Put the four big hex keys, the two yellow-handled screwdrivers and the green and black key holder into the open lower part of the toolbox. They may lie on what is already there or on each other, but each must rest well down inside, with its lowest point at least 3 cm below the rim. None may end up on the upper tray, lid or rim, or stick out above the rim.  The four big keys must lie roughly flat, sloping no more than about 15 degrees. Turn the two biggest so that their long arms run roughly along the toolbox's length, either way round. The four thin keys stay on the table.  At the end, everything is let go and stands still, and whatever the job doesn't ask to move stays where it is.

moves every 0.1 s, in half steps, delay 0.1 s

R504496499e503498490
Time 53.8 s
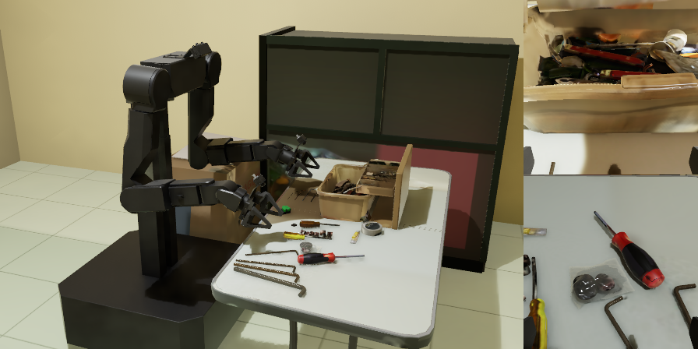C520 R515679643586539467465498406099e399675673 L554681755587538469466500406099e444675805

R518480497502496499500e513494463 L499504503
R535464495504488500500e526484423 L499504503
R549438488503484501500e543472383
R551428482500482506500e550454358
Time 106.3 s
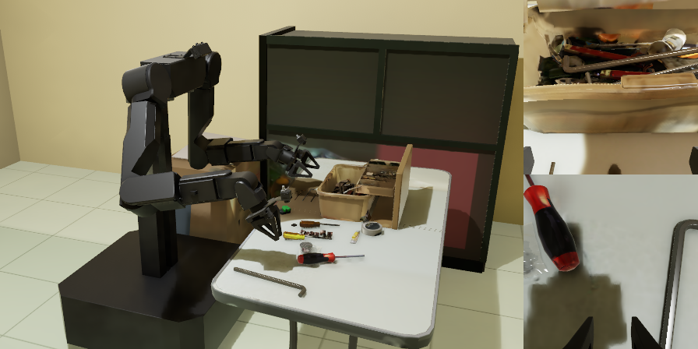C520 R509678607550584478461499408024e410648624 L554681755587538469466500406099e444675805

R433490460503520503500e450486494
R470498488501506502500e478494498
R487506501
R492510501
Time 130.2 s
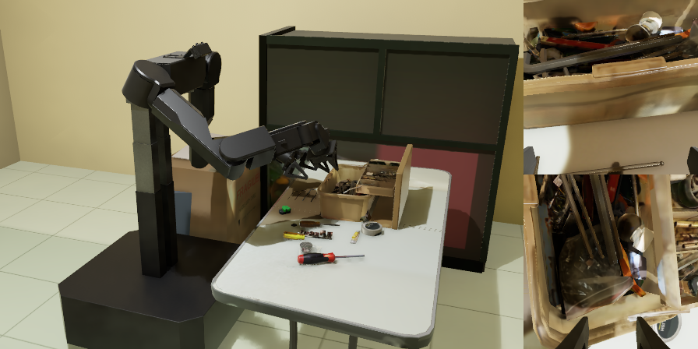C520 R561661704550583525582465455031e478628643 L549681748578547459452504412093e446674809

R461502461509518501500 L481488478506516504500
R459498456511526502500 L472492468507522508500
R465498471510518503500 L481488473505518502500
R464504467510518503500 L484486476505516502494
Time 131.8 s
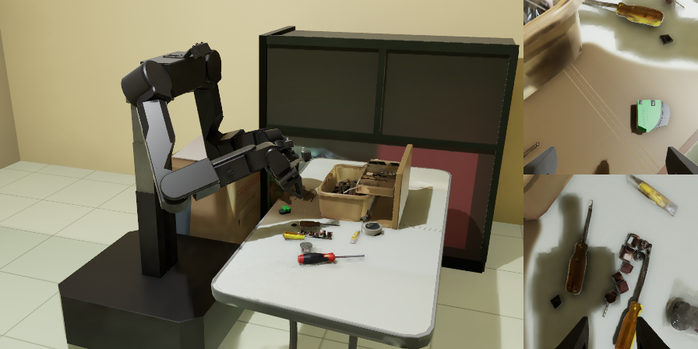C520 R533672669554584507525491404031e439648628 L528679727536572440413503452069e464671812

R481510473507520502500e479498489 L483494479506516504500
R476516471508520503500e473498487 L484492474505516502500
R481516484501508504500 L492496486503510501500
R486512497503506503500 L493496488503508501494e528490506
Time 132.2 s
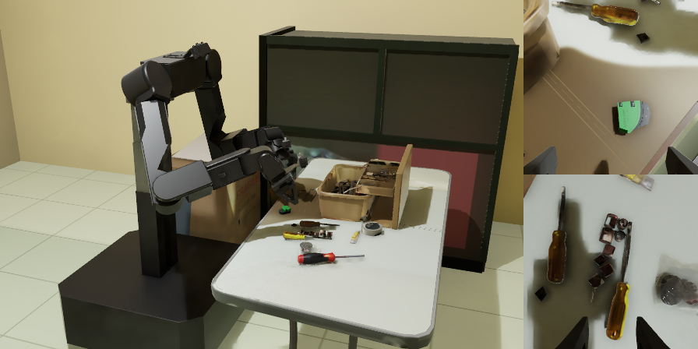C520 R529674663554584503513495401031e435648627 L525678723528574440409502460069e468671811

R487510494504508500500 L491498488505508502494e531488507
R487512494504508500500 L494498490505510502495
R487510490505508502500e490494491 L496496489503508503500
R491504488503508501500e495490487 L497500493504506500500
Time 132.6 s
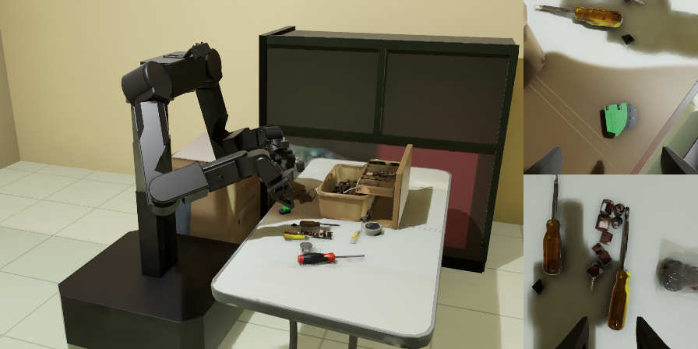C520 R527676662554584502506499400031e432649627 L523677721524577440407501464062e472670812

R493504488501506502500 L496500491503508501500
R495506498503504501500 L494502490503508503500e530486512
R495504498502504499500 L499500492503506501500e536484514
R494506500 L502502499504504499500
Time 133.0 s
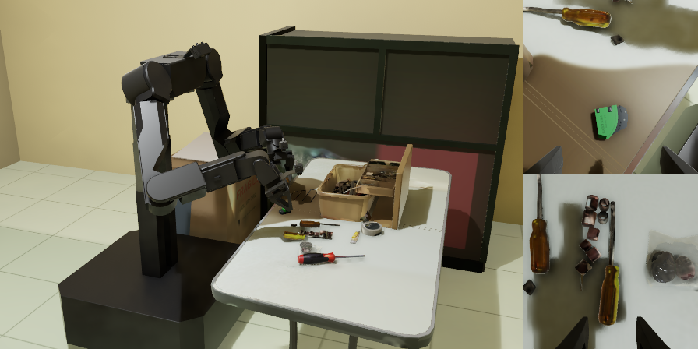C520 R526677659553585500501500400031e431648626 L521677720520578441405500469062e474669812

R495504504
hold
hold
hold
hold
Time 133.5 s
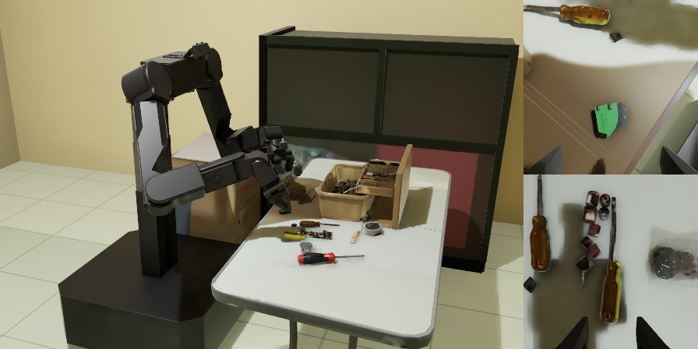C520 R525677659553585501501500400031e430649626 L521678720520578441405500469062e476668813

hold
hold
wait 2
R503524501500504506500 L503518490511494506500
R505548502501508513500 L507534480523488510500
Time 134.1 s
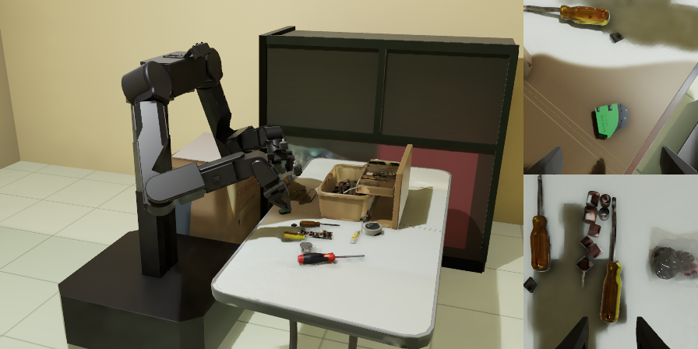C520 R525677659553585500500500400031e431649627 L522679720520581444406500467062e477668810

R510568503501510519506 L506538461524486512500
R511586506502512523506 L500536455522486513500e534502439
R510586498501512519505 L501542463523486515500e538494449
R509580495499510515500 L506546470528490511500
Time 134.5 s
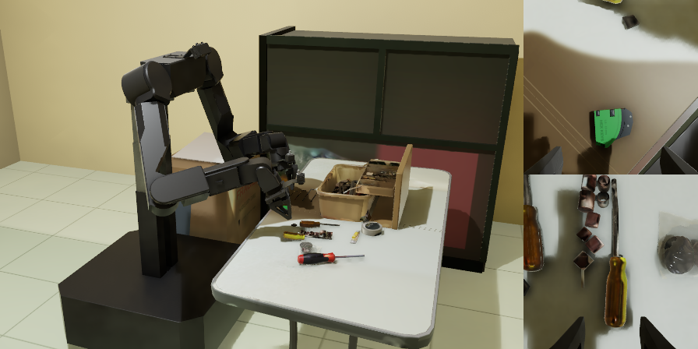C520 R526687661546589499496501400036e433651630 L524687714518591462410500456062e482669801

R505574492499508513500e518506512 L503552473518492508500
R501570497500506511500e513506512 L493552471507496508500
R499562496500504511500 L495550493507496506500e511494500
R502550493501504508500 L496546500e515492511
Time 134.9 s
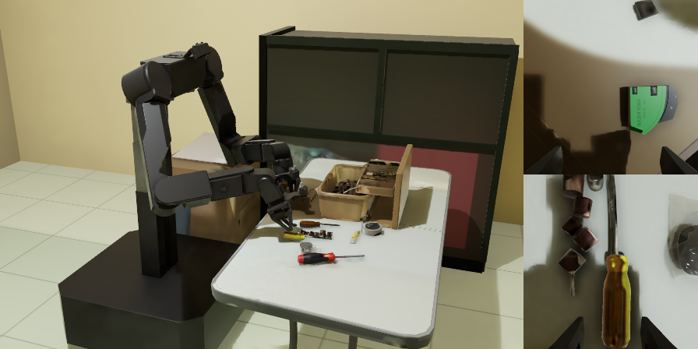C520 R527695660544590496493499400037e435652631 L525696710516595472413499450062e485668795

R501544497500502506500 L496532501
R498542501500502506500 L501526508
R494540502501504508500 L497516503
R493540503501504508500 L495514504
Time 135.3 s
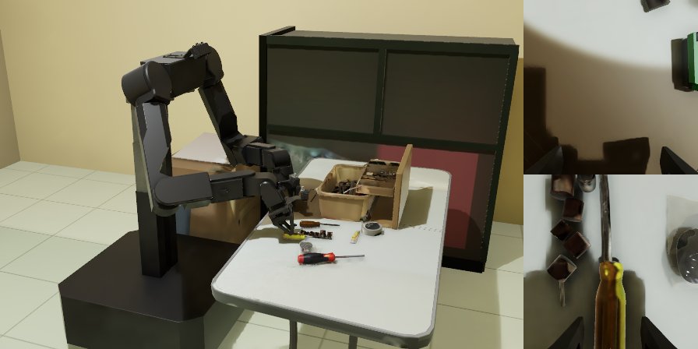C520 R528698660544590496493499400037e435653632 L525700710516595472413500451062e487667796

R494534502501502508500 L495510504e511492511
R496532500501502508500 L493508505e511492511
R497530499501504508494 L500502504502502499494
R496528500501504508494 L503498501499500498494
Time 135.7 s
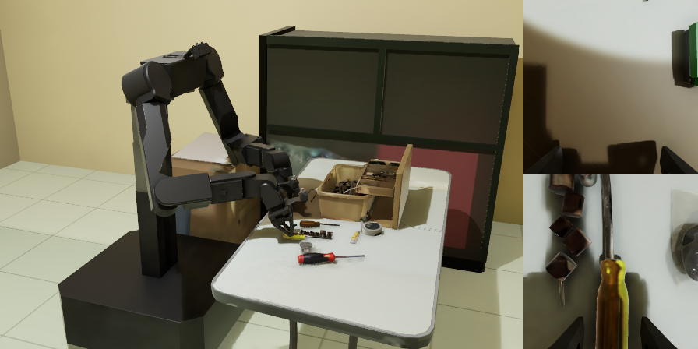C520 R527699660544590497493500400035e435653632 L524702711515595473413500452059e488666797

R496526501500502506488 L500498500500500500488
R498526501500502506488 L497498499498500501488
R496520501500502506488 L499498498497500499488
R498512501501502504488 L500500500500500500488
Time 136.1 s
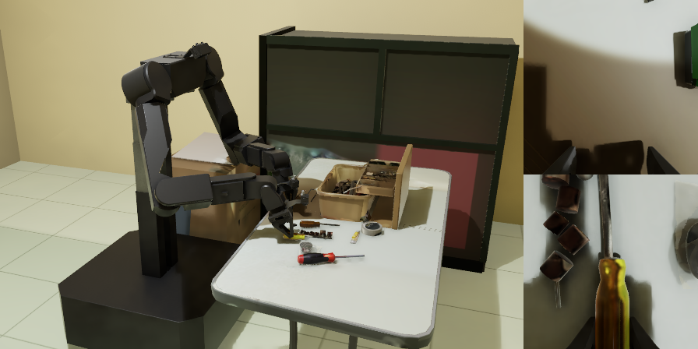C520 R527701660543590496492500400021e435653633 L524702711515595473413500452041e488666797

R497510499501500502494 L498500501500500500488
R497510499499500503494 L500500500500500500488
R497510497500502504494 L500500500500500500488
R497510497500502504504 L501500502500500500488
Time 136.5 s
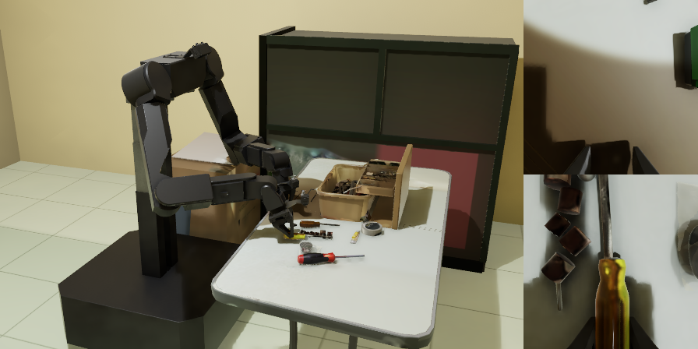C520 R528701660543590497492500400021e435653633 L524702711515595472413500452021e488666797

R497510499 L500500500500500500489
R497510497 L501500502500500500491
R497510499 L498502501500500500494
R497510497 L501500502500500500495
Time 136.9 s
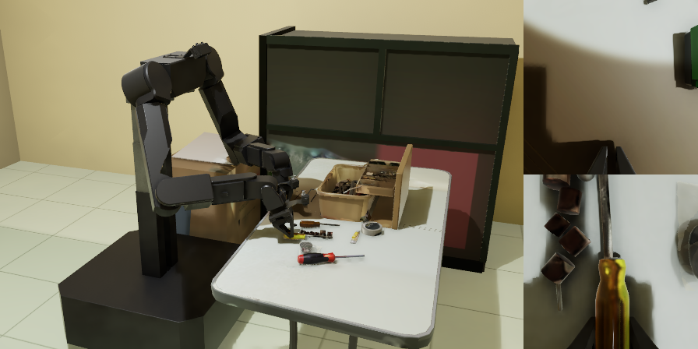C520 R528701660542590496492500400021e436653633 L524702711515595472413500452001e488666797

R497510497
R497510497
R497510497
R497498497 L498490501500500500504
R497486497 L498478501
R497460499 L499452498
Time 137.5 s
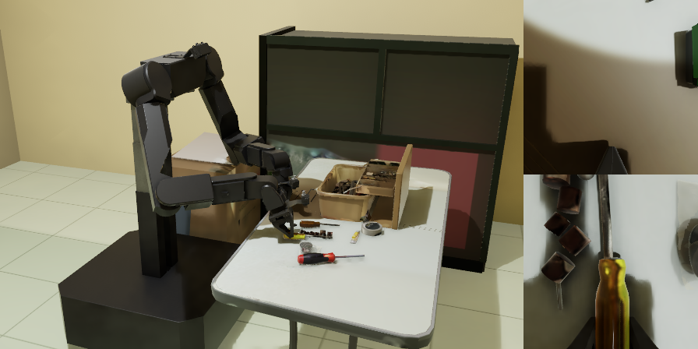C520 R527701660540591496491500400021e436653633 L524701711515595473412500452000e489666797

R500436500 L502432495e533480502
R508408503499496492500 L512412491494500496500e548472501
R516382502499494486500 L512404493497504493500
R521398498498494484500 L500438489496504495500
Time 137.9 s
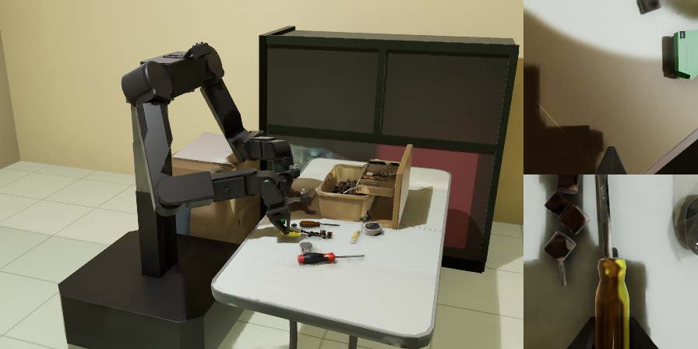C520 R524694660534594497490500400021e437652632 L525688712514595473414498449000e494663798

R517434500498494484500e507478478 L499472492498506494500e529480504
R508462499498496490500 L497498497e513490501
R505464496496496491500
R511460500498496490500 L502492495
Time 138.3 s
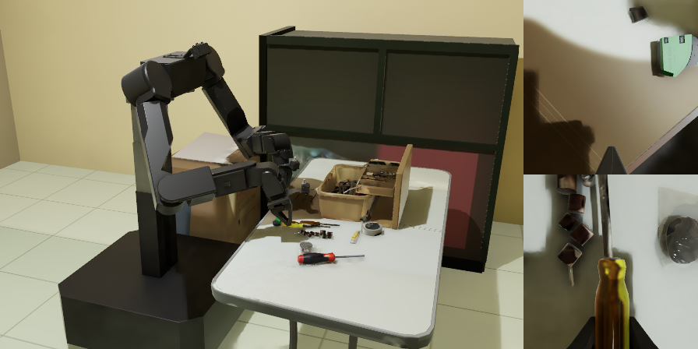C520 R526690660537593496490500400021e438649630 L524685712514595473413499451000e498660799

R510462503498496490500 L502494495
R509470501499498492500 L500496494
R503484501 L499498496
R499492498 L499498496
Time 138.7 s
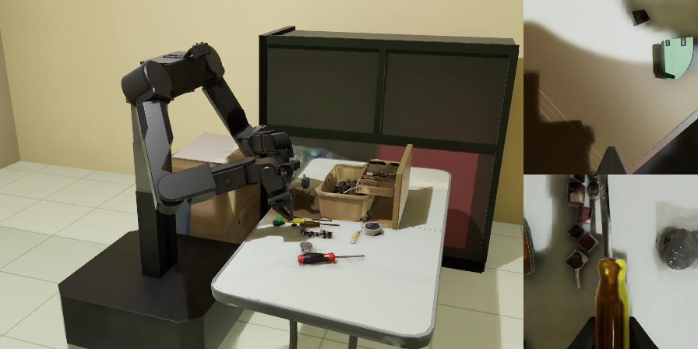C520 R527686660540592497492500400021e438649629 L525685711515595473412500452000e499659799

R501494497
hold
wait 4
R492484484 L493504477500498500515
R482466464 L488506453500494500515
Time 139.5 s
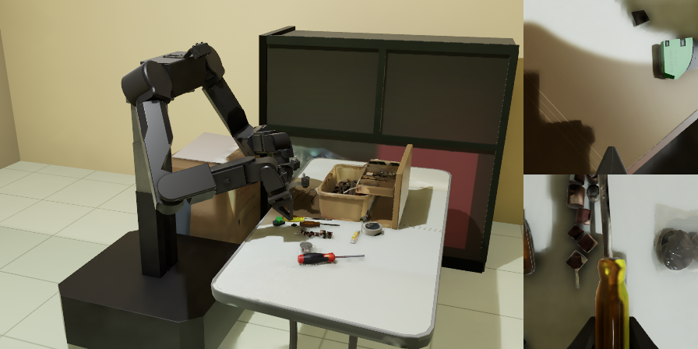C520 R526685660540592497492500400021e437647627 L525685711515595473413500451003e500659796

R477454447 L482510432500496500527e517496438
R480450443e474452450 L483514434501496502518e524488439
R489470472e490460463 L496514467504498500510
R491472471 L496516474503496503517
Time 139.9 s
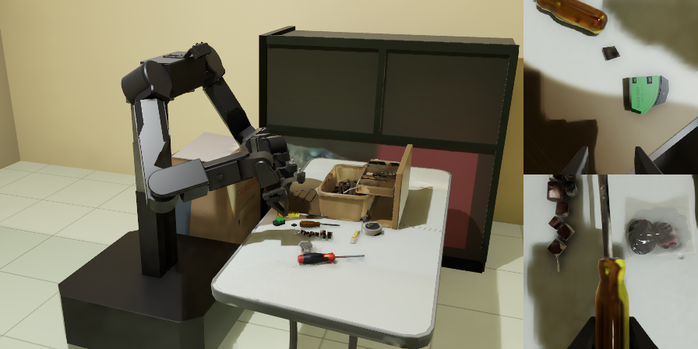C520 R522676650541591496491500400021e433642621 L522685699517594472414500449030e502658788

R485482482 L491516467503496501516
R482480477 L489514461503498501510e520484462
R489484478e491468476 L494508474e529476476
R498490488e501470480 L505508485504500499516
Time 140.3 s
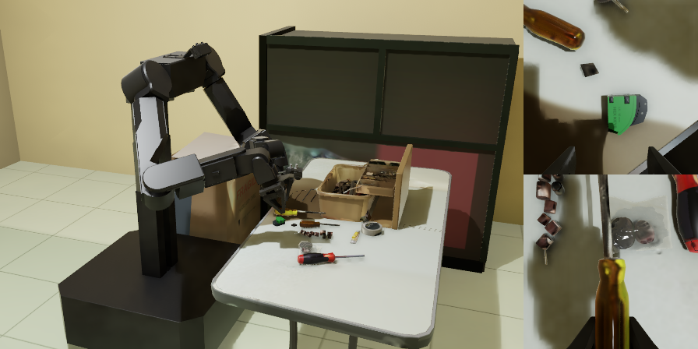C520 R520673647540591498491501400021e431637617 L519686692516595472415499448045e503657782

R499496496 L505512490503494501516
R495506504 L497516486503496503510
R495508504 L490512480e520482479
R497508503e503484492 L493510483e527474481
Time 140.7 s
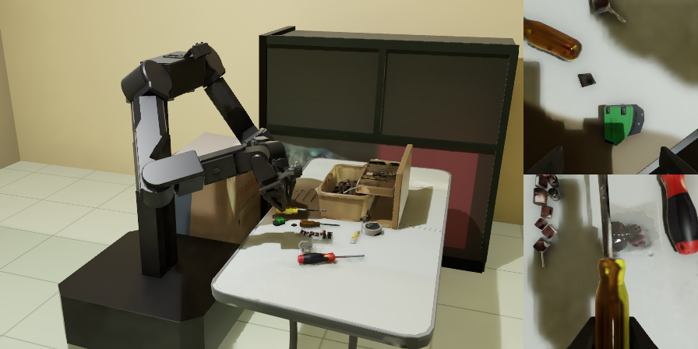C520 R520672646541591496492500400021e431633615 L519687689515595472416497445061e506655780

R496508501e505480490 L505506490505500496500
R499500496 L509512495504494499500
L500516496
L498508494e513486490
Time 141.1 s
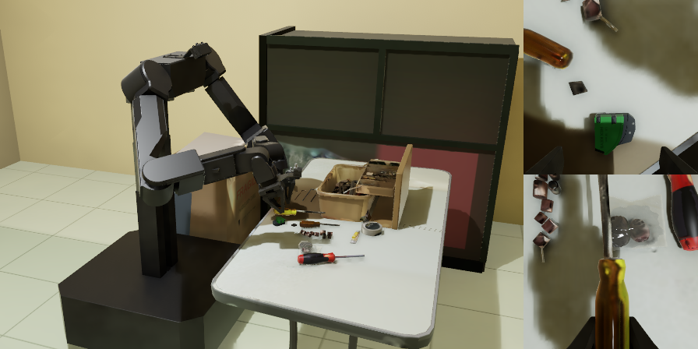C520 R520673647540592497492500400021e432632614 L519687688517595473417499445061e509652777

L497506497e513486495
L505504502
L507506506
L507506506
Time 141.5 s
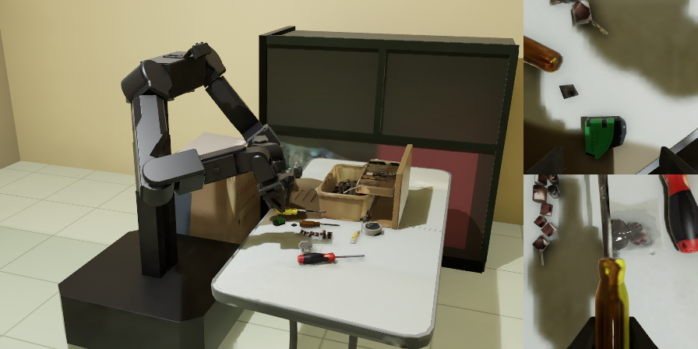C520 R520673646541591496492500400021e432632614 L518687686516595473416499445061e510651776

L507506506
L507506506
L505506507
L504504505
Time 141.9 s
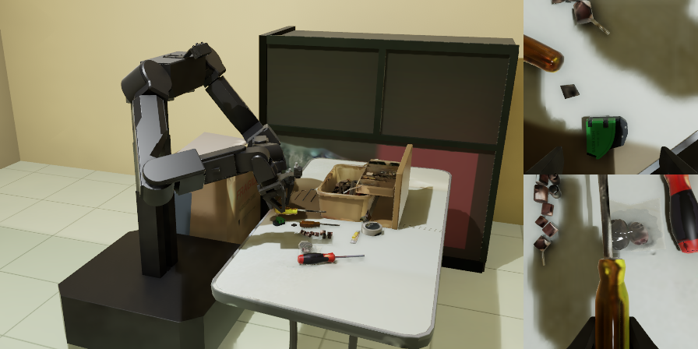C520 R520673647540591497492500400021e432631614 L518688687517595473416499445061e510651776

L501504504
hold
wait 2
L502518499500498500500
L505534496500494500500
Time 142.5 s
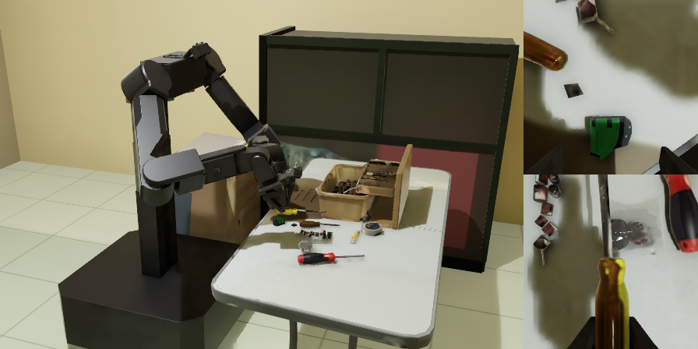C520 R520673646540591497492500400021e432631614 L520688687518595473417500444061e510651776

L499548498
L489552498e495504493
L484544493e499500492
L488540496
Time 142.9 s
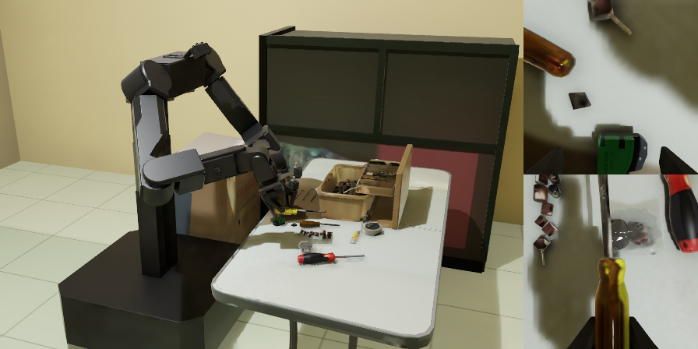C520 R520673646540591497492500400021e432631614 L520697687518595474419500442061e509652776

L496528495
L490524495
L484518493
L478516493
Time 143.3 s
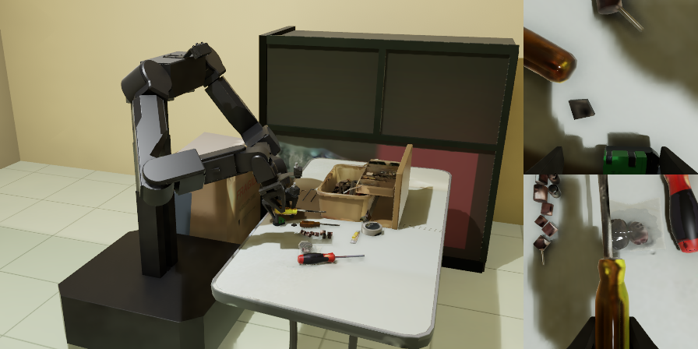C520 R520673646540591497492500400021e432631614 L523701687521594475419502441061e509652776

L477512492
L478512493e501498491
L478512493500502504494e502498493
L485504495501504502494
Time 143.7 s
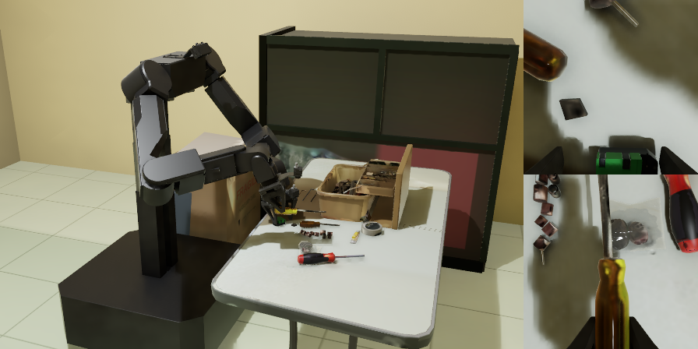C520 R520673646540591497492500400021e432631614 L521703687519595474419500442059e509652776

L491498493501502502488
L493498492501502502488
L495498493498502501488
L495496493498500501488
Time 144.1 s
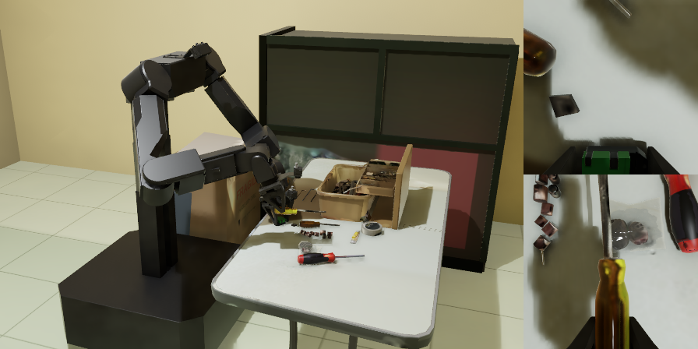C520 R520673646540591497492500400021e432631614 L520703687518595475419500442040e509652776

L496496495500500500488
L498496494500502500488
L498496494499502498494
L502496499500500500494
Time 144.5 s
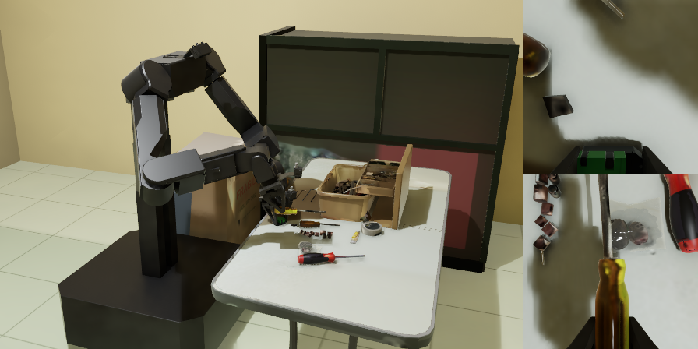C520 R520673646540591497492500400021e432631614 L520703686518595474418500442038e509652775

L500488500500500500494
L502474499498500501504
L502452499
L501432497
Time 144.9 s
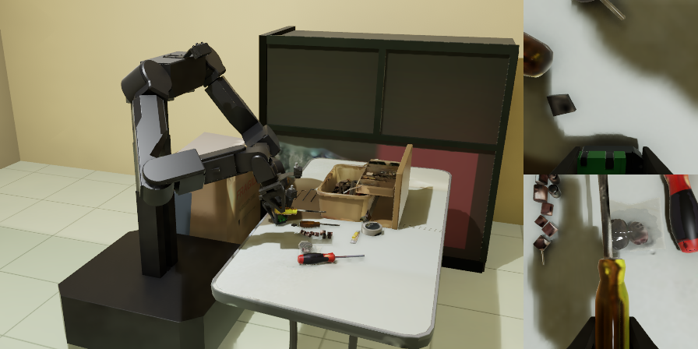C520 R520673646540591497492500400021e432631614 L519699687517595475418500442038e510650775

L505418496
L507414502
L510444505e531464503
L512476504e521476505
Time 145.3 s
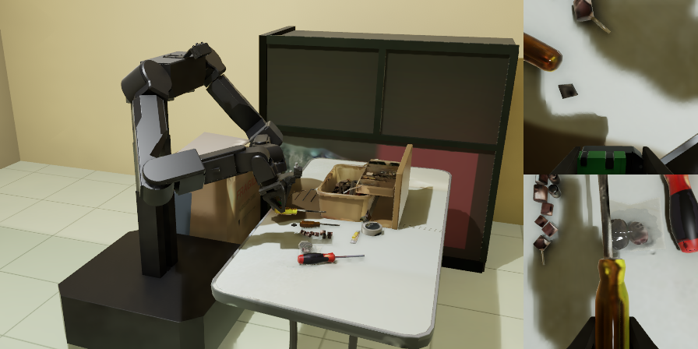C520 R520673646540591497492500400021e432631614 L519685685516595473418498442038e514646774

L509500512
L502506510
L500506511
L502506510
L501506508
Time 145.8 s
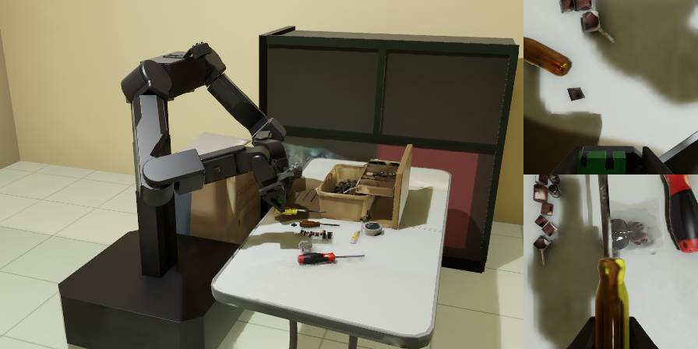C520 R520673646540591497492500400021e432631614 L520685686517595474418499442038e516643774

L500502504
hold
hold
hold
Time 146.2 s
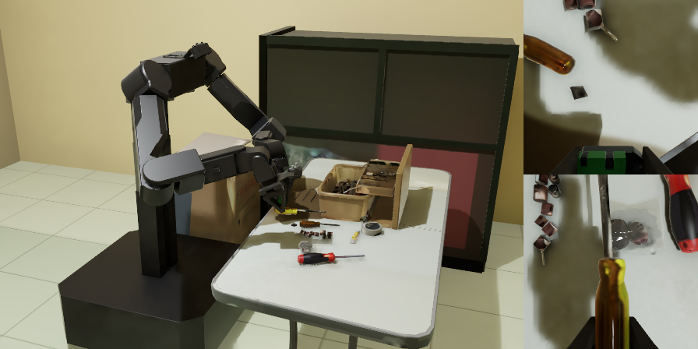C520 R520673646540591497492500400021e432631614 L520685686517595474418499442038e516643775

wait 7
R513498523497484499500 L510496526500494500500
R529496547495468498500 L521492554500486500500
R541494557497462497500 L529488570499484498500
R547498561497464499500 L530484568500484500500e524470557
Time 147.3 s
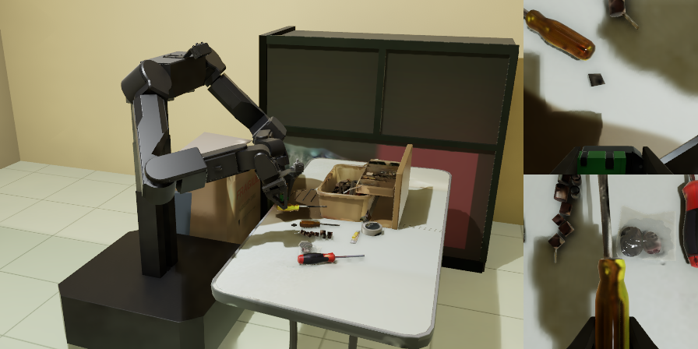C520 R523670654543590502512497401021e436630614 L523685696520595477423501437038e517643781

R547506555496468501500 L528476560498484501500e528462551
R547514544496470501500e559484514 L534472560500488494500
R548514541496470501500e560480516 L535470557496488495500
R549512537493470503500 L534472560497486497500
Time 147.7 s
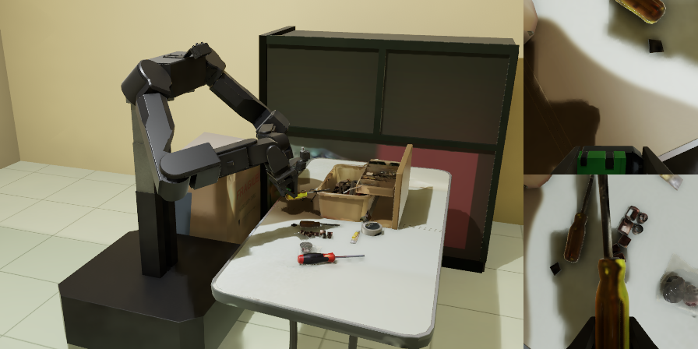C520 R530668667543589513540493409021e446627616 L527683709521596480430501429038e520638793

R552512544494470502500 L535472562496484500500e519458555
R550514547495470504500 L532476561496484500500e519454555
R552514546494470502500 L540470564502488493500
R555512543494470502500 L538470558499486496500
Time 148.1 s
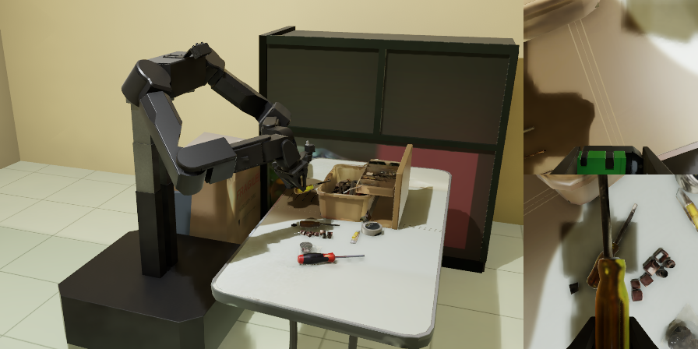C520 R538667679540589521564489424021e457623621 L533681723523596482439500421038e521633805

R556512545494470502500 L533472558497484497500
R559512546494472502500 L534472560496484500500e504462554
R543516522495488504500 L520482535497490499500e508464531
R543516522495488504500 L529476536500492494500
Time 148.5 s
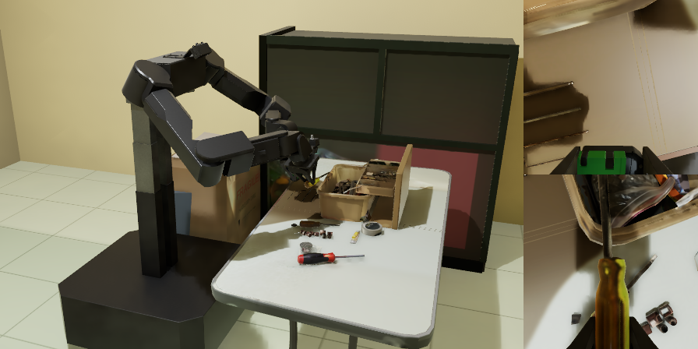C520 R546666691535589527579486441021e469620627 L537680736524596485448500415038e521629815

R543518535494478502500 L528472534497492497500
R545512528496486501500 L524478536497490499500
R546510536496486501500 L530480540499488496500
R548518535494480502500 L523482538497490499500e498472533
